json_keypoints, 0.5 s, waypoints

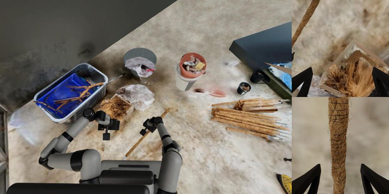R 486 -105 27, 0 0 -100, 63 78 0, 58. L 367 172 288, 2 -1 -100, -2 100 -1, 89. Camera -91 -50 1376, 56 -1 -83, 2 -100 3
{"right": {"points": [485.1, -104.3, 147.1, 461.1, -135.1, 27.2, 510.0, -74.6, 27.1]}, "left": {"points": [364.8, 173.8, 408.1, 366.0, 226.8, 287.4, 368.2, 117.7, 288.9]}}

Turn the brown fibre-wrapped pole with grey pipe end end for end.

{"right": {"points": [484.2, -104.9, 136.3, 459.5, -136.8, 16.4, 509.7, -74.7, 16.2]}, "left": {"points": [363.6, 171.8, 407.3, 364.6, 224.9, 286.6, 366.9, 115.7, 288.0]}}
